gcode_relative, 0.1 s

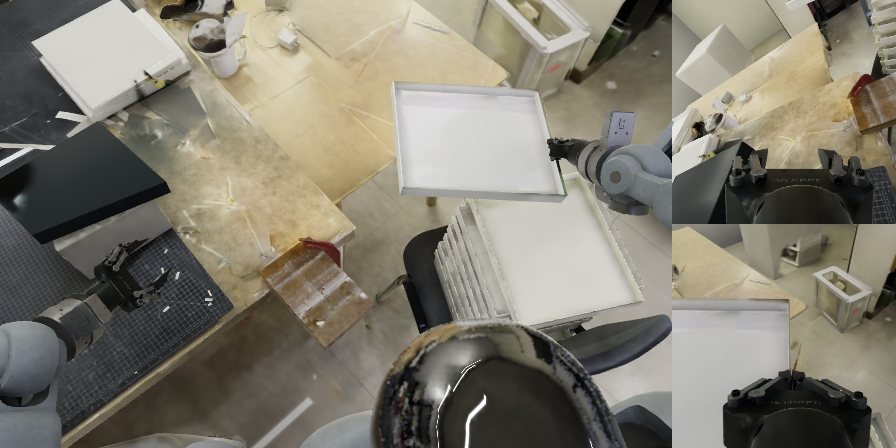R 632 -395 207, 74 2 -67, -6 -99 -10, 2. L 412 369 243, 76 -37 -54, -65 -51 -57, 62. Camera -25 89 1115, 48 -3 -88, -7 -100 0

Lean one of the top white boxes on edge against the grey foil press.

T1 G91 G1 X7.1 Y11.2 Z4.2 A0.0 B0.0 C0.0 S0.0
T2 G91 G1 X5.7 Y-14.7 Z3.9 A1.0 B-1.2 C-1.0 S61.4
